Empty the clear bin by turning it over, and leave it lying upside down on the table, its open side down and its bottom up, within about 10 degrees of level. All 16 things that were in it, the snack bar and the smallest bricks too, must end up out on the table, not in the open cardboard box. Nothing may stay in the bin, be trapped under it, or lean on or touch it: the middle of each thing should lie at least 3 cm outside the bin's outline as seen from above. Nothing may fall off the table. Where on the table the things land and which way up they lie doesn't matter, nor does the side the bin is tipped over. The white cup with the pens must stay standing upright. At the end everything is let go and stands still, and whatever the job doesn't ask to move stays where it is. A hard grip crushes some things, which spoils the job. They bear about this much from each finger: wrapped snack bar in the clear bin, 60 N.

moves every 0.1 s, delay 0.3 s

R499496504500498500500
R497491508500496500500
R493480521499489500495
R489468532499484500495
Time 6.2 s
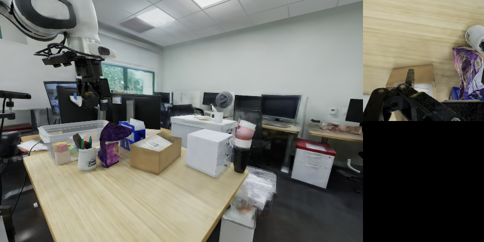C510 R426520376505599509413500549090e347434280

R484459548497477500489
R480454560496472501493
R477457571495468501489
R476463577495466502494
R476473582494465502490
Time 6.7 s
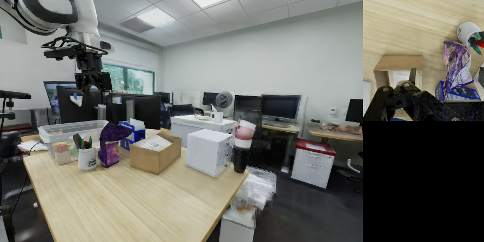C510 R422512385506599510406502533080e349433281

R477480584494465502494
R477488586494466502490
R476493587494466502494
R476502587494466501491
R476509588494467501500
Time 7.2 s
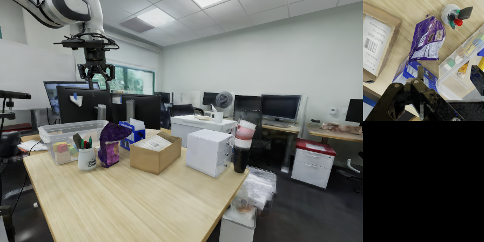C510 R409501416503600508401504486065e360429300

R477522585494468501493
R478532583495468501500
R480546577495470501494
R483555572496472501500
R488557562497477501500
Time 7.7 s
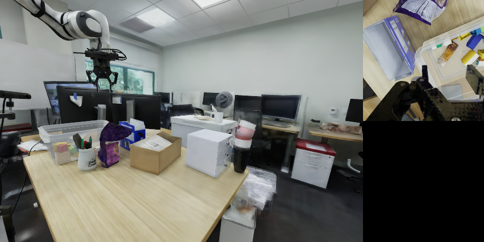C510 R399505443502600505413504450054e366431323

R493555554499481500500
R498540540500487499500
R501526529500491498500
R503510519501494498500
R504499514501496498500
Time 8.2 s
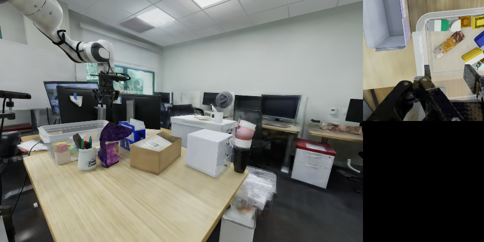C510 R390529464498600499433498426050e370440347

R505494510502498498500
R505494508
R504496506
R504497505
R503498505
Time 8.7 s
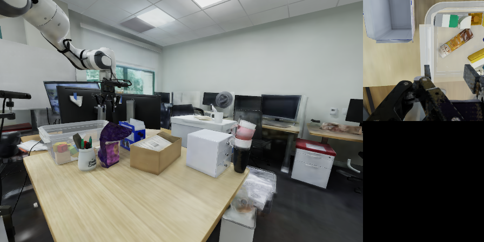C510 R390532468499600499436498423050e371443352

R502499504
R501500503
R500501502
hold
hold
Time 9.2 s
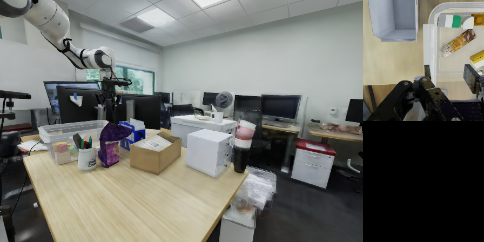C510 R391531469500600500437500423050e371444352

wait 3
R497505504
R494512508
R489529514
R486543519
R489556516
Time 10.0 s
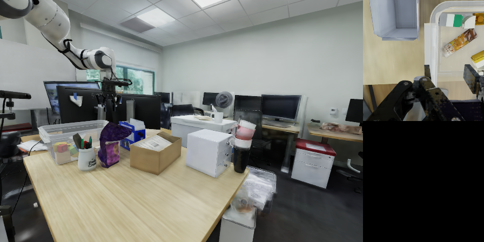C510 R390532470500600500437500422050e371444353

R493562511
R498556505
R500549500
R500532497
R500520496
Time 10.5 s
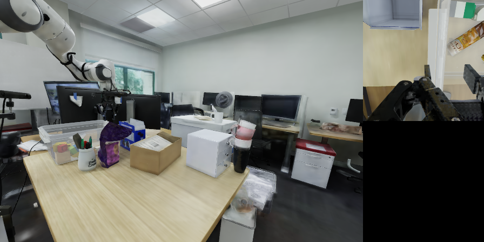C510 R386549475500600500439500421050e372450360

R500508495500502500460
R500502494500502500460
R500500494500502500460
R500500494500502500464
R500500494500502500475
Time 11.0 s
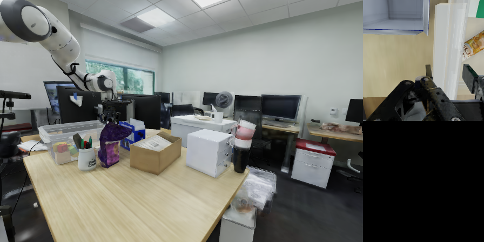C510 R387561476500600500439500421036e373454364

R500500494500502500485
R500500494500502500487
R500500494500502500487
R500500494500502500487
R500500494
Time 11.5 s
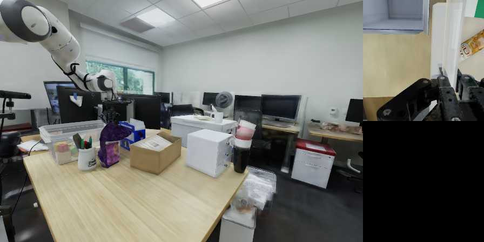C510 R386561476500600500438500421013e373454364

R499500495
R499500497
hold
hold
hold
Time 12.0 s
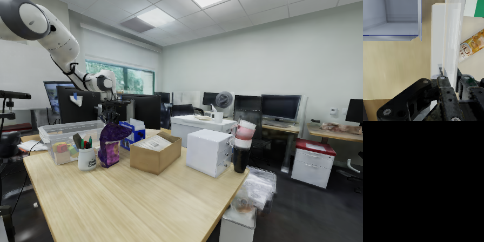C510 R387561475500600500437500423013e373453363

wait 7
R498494500501499499490
R497489499
R493471493504499496490
R490453488507499493490
R487431481511500490490
R485414475513501488490
R485403468514503488490
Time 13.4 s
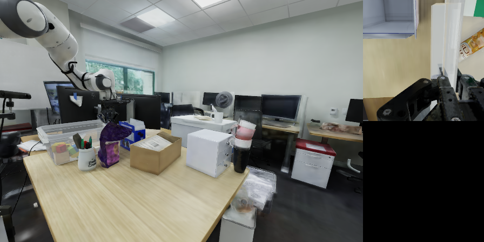C510 R385557474501600502438503422013e371449359

R486399464514504488490
R489399461513505488490
R491399460513506489490
R494400459512508489490
R496401457511510490490
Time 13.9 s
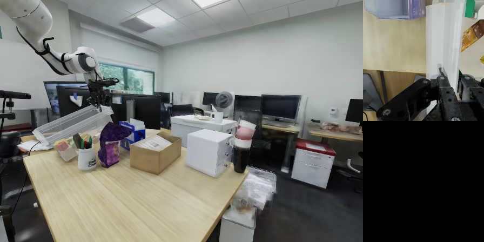C510 R379527468516597519440525424014e365436339

R502402454509512490490
R506402453509514490490
R514406450508518491490
R520409448507521491490
R530417444506524492490
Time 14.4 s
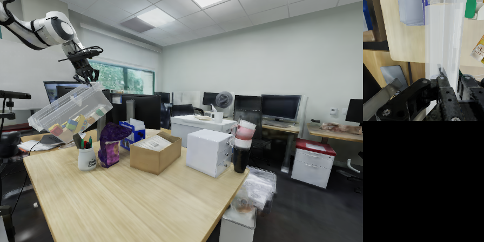C510 R377496457529591531438542434014e361429317

R538422442505526493490
R546431440504528494490
R550438439504529494490
R552446438503530495490
R553452436503530495490
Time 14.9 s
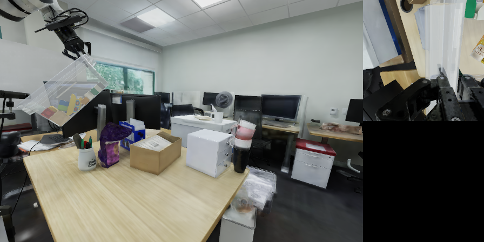C510 R385470437545585528429553454014e358429299

R553458435502531496490
R553461433502531496490
R552465432502531497490
R552468432502531497490
R551472431502532497490
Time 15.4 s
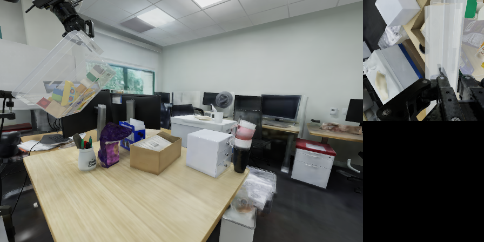C510 R407456411558581508420558485014e354430290

R549474430501533497490
R547477430501533498490
R544479430501533498490
R542480431501534498490
R540481431501534498490
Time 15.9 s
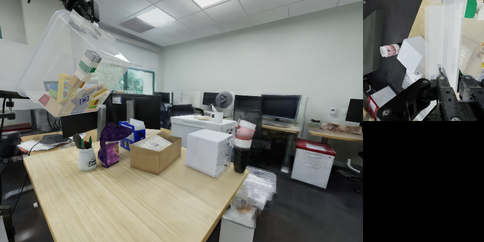C510 R426453386559579485422561516014e351431287

R537482433501535498490
R535483434501535498490
R534485437500536498490
R533486439500536498490
R531487443499537499490
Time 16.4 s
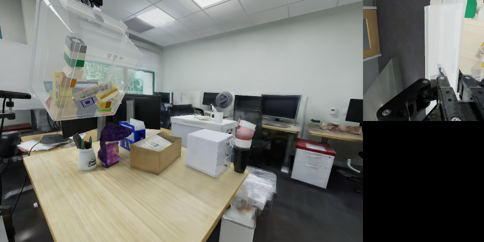C510 R441453360549579462437562546014e349431288

R530488445499538499490
R528488448499538499490
R528489451499538499490
R525489456499537499490
R523488460499536499490
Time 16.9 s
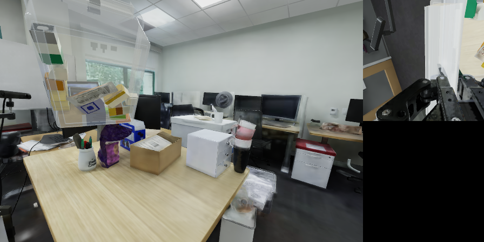C510 R451455339531578446460563567014e351430293

R518487472499529499490
R513485482500522500490
R507484494500514500490
R502482500501509500490
R499482503501506500490
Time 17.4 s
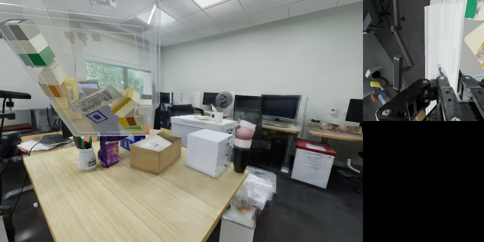C510 R461458322507577436491564576014e360428301

R498482503502505500490
R497483502502504500490
R497484502502504500490
R499486503502503500490
R501487503502502499490
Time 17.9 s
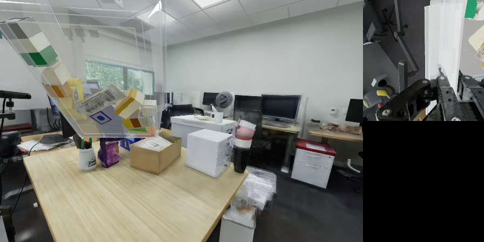C510 R462458321504576435495565576014e363428304

R503490503
R502493501
R501496500
hold
hold
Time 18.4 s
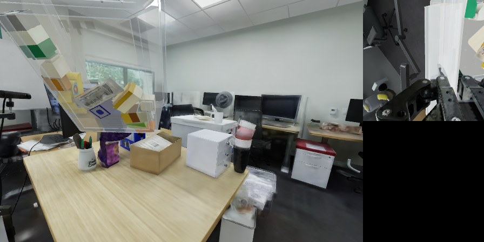C510 R461454322502577436497564577014e364428305

R500502499
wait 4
R497509495498503500490
R494516492496505501490
R490533487491511501490
R486547483488515502490
R487557485485516502490
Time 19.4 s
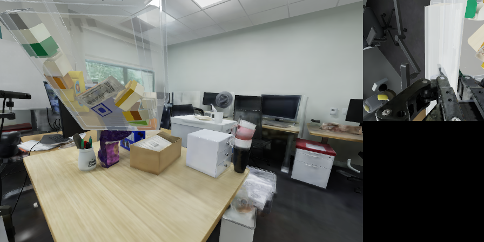C510 R461455321501577436499564577014e365428306

R488562488483516503490
R492563496482513503490
R495562503482511503490
R500563511481509503490
R503563517481507504490
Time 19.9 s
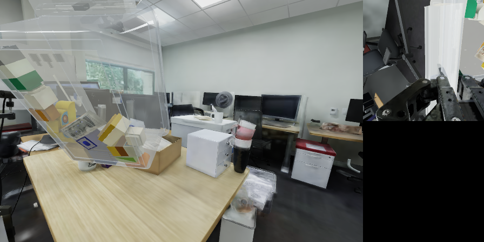C510 R458475317485565426510576565014e369429310

R507559525481505504490
R509554530481504504490
R510546537481502504488
R511538540480502505488
R511524542479502505488
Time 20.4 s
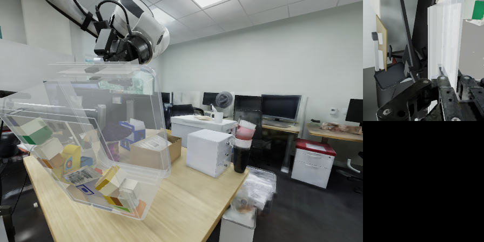C510 R459499323474546415511589545012e383433322

R511513543479502505490
R511501541480502505490
R512499540481502505490
R511496538481502505490
R512493536481501505490
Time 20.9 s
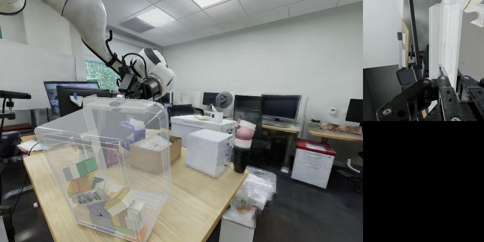C510 R463511338472526408506597525012e398446340

R512492537482501505490
R512493537482500505490
R512495537482500505490
R512496536481500505490
R511497535482501505490
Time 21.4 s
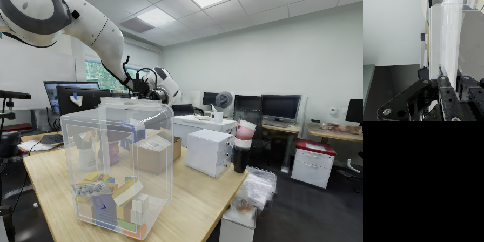C510 R465511349470509405502600508012e406460352

R511499533483501504490
R509500529485501503490
R508501525486501503490
R506502518488501503490
R504503513488501503490
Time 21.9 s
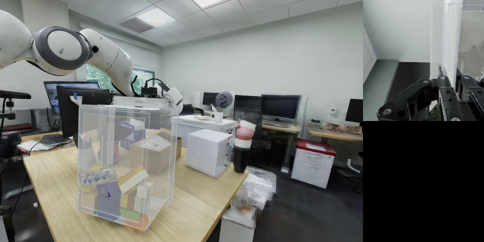C510 R469510361471489405496599490013e410477363

R502503506489501503490
R500504501490501502490
R498504495491501502490
R497505491492500502490
R497505488492499503490
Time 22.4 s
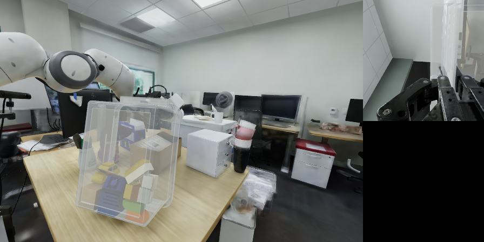C510 R470510366470477407494597478013e411490368

R496506486491499503490
R496505484492499503490
R496504483492498502490
R497499486493498502490
R500500500500500500490
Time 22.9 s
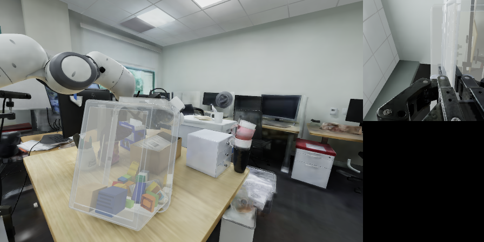C510 R469511364469471409492596472013e411490368

hold
hold
hold
hold
hold
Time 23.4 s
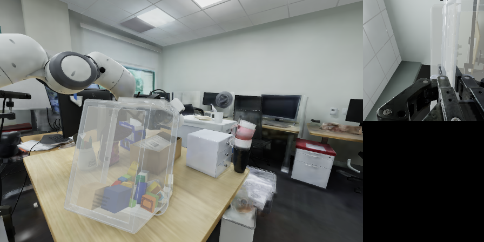C510 R469511364468471410492596473013e411490368

hold
hold
hold
hold
hold
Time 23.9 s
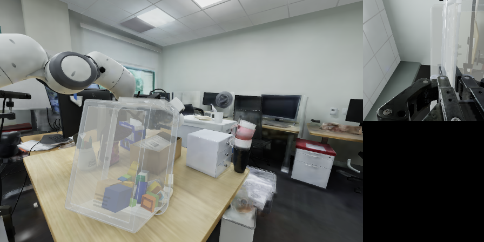C510 R469511364468472409492596473013e411490368

R499498500
R498496501498500499490
R498495501
R498493501
R498493499497500500490
R497493497496500500490
R496493494495500501490
R495493492495499501490
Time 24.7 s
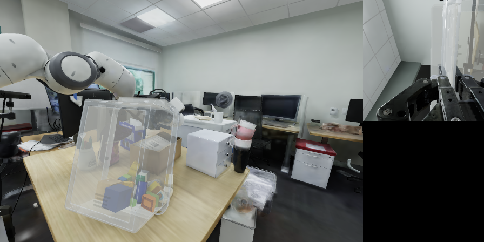C510 R469511364468472410492596473013e411490368

R495492492494499501490
R495490492494499501490
R496487494494499501490
R496484497493499501490
R498477502492499501490
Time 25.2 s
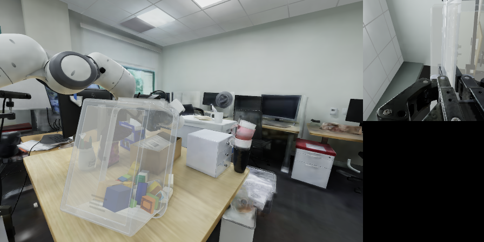C510 R469511363468468411491595470013e411490368

R498471507491499502490
R498465512491500503490
R498462515491500504490
R498459517491501503490
R499458517491501503490
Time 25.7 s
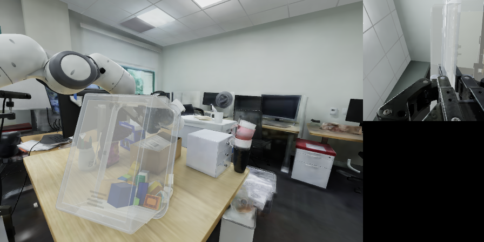C510 R470507364470462413491593463013e410490368

R500454517491501503490
R501453517492501503490
R499465512495501502490
R498478506497501501490
R497488501
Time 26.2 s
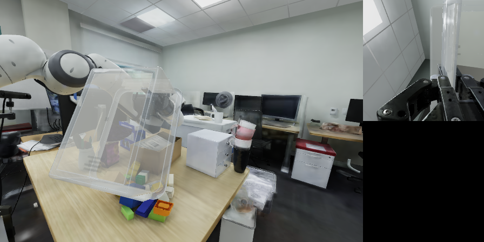C510 R471492370472452417488588453013e408490370

R498492499
R498493499
R498493499
R498494499
R499495498
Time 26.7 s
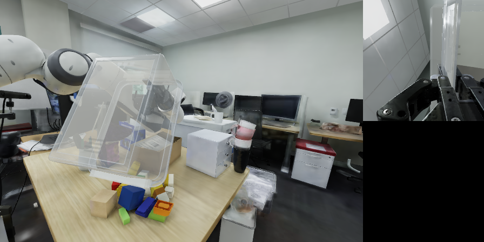C510 R471488372471450418488587452013e407489371

R499496498
R500497498
hold
hold
hold
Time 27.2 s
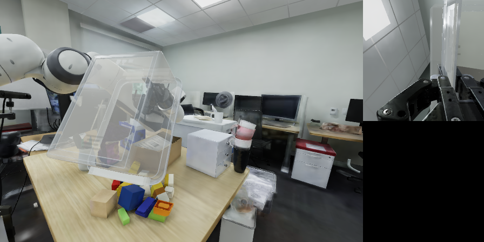C510 R471487372471450418488587451013e407489370

hold
hold
hold
hold
hold
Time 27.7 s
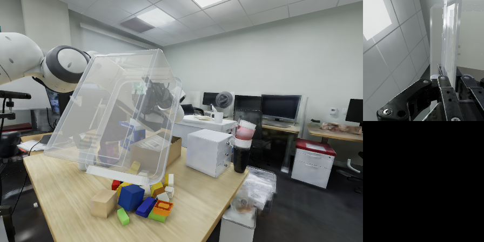C510 R471486372471449419487586451013e406488370

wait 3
R502494495503499501490
R503488490505498502490
R491470481510493501490
R479455473515489499490
R464443466519484498490
R453436462522479498490
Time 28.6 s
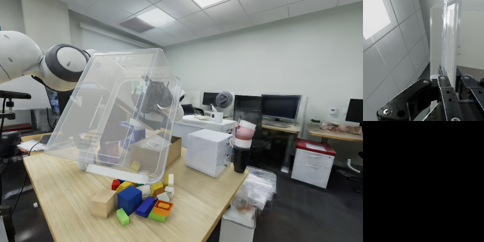C510 R470485371472450418487587452013e405484369

R448438461523474499490
R447444461522470500490
R450455465521467501490
R453464469520465502490
R459475478518464504490
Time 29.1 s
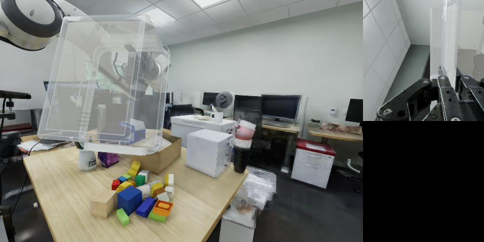C510 R456460363491475404499597475013e388452354

R465482486516463505490
R470489498514463506490
R474493508512463507490
R477496521510463508490
R479498530508463509490
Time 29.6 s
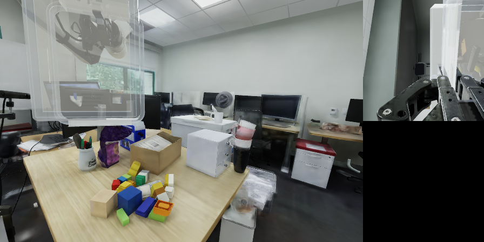C510 R439445358535497406502600498013e368431324

R479499541506463509490
R479500549505463509490
R477501557504464509490
R475501562502464508490
R472502568501465508490
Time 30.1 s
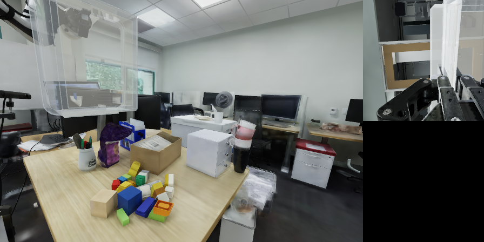C510 R428442370575510434493599507013e359428303

R470502571500466507490
R467503574499467506490
R464504575499468505490
R462506576499468504490
R460507576498469503490
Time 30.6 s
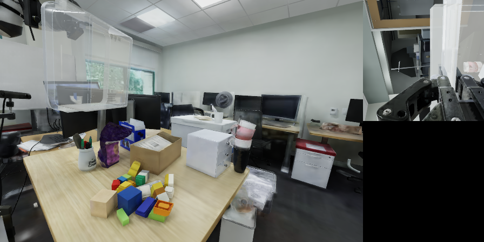C510 R416442392594516471484599505013e358429295

R458509575498469502490
R457512575498469501490
R457518573499469500490
R457523572499468500490
R460534567500468499490
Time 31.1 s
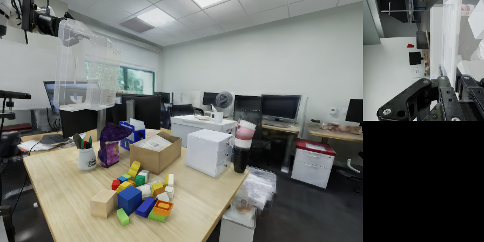C510 R398445419597519512481598497013e358429293

R462543563501469499490
R470559553502471500490
R476573546502473501490
R486586534502478502490
R492593526503483502490
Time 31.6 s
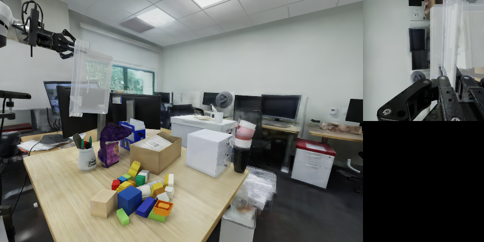C510 R378458444582515556490599488013e358429294

R498592519503489503490
R502589515502493503490
R504573514502497504490
R505559513502499504490
R506540513503501503490
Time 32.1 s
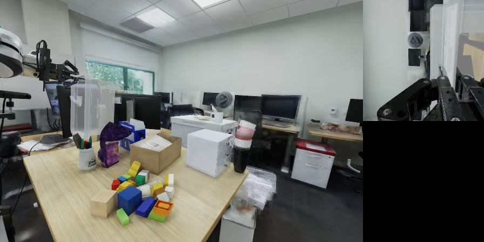C510 R371492450566512574496599488013e359428301

R507527512504502502490
R508515511504503502490
R509508510504503502490
R508506509503503502490
R509506509502503502490
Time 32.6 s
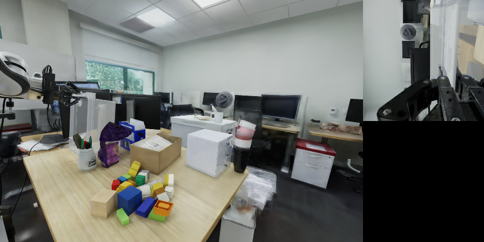C510 R370510451563513577495599487013e358428311

R509506508502504502539
R509506508502504502539
R509506508502504502539
R509506508502504503528
R507505509501503503518
